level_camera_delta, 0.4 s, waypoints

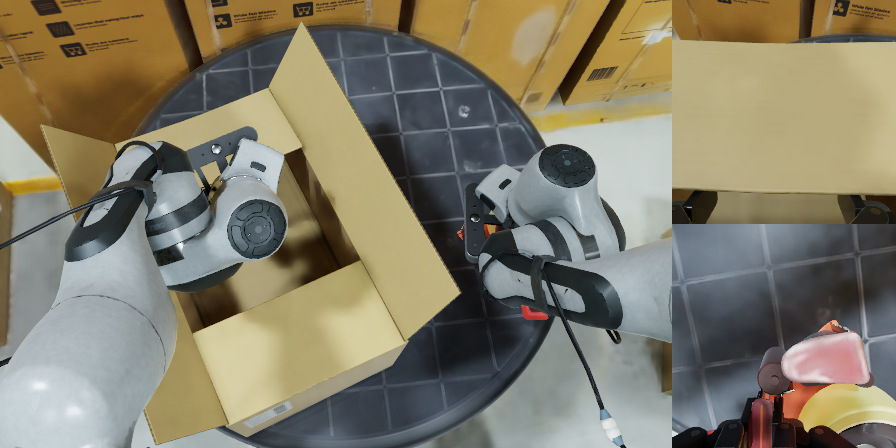R 290 1059 370, 0 100 1, 5 -1 100, 17. L -180 952 462, -26 79 56, 90 -1 43, 90. Camera 1164, 0 93 38, 100 0 0

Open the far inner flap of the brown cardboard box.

R500500500500500500483 L479421531499500500500
